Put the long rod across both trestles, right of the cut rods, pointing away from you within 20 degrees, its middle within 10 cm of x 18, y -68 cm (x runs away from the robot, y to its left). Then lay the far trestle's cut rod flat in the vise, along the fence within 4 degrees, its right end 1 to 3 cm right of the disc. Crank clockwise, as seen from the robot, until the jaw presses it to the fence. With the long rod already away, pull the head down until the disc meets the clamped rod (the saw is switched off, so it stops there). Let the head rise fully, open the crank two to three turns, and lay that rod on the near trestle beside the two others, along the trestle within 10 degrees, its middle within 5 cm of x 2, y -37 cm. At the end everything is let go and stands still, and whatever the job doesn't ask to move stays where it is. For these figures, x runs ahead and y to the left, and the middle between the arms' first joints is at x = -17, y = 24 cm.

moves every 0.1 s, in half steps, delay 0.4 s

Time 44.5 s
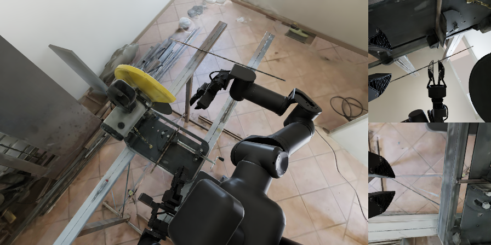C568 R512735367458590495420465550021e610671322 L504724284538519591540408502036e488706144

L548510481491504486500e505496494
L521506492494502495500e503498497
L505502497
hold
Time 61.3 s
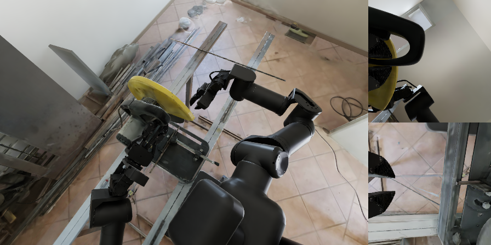C568 R512735367458590495420465550021e610671322 L483653315555491583570559460012e442694184

L538542481502504507490
L545552476507502514490
L556566470507502517490
L540548479501502508490
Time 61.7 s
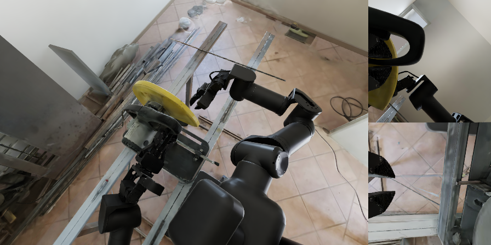C568 R512735367458590495420465550021e610671322 L491660310556491582563569464013e444697178

L536548481501504508490
L540558479507502514490
L547568475507502514490
L534552482501502508490
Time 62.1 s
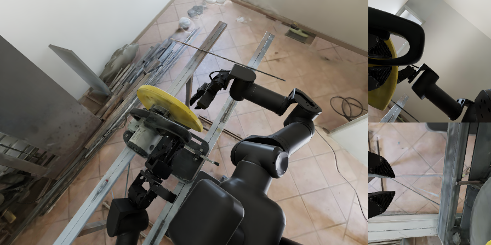C568 R512735367458590495420465550021e610671322 L498667306556491582557576469012e447698173

L528546487499502507490
L523542489502502507490
L523544489500502506490
L521540492500502506490
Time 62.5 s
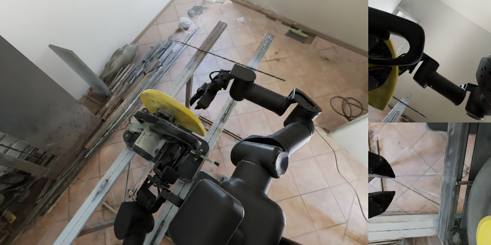C568 R512735367458590495420465550021e610671322 L505677302557492582549583474013e449699169

L518536492
L517532493497502503490
L515530495497500503490
L514530493497500503490
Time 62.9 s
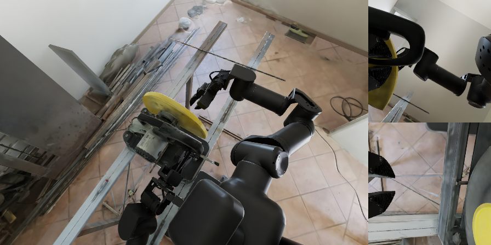C568 R512735367458590495420465550021e610671322 L507681300558492581545586477013e451700167

L514528493497502503490
L514528493499502504490
L512528495
L512528495493502502490
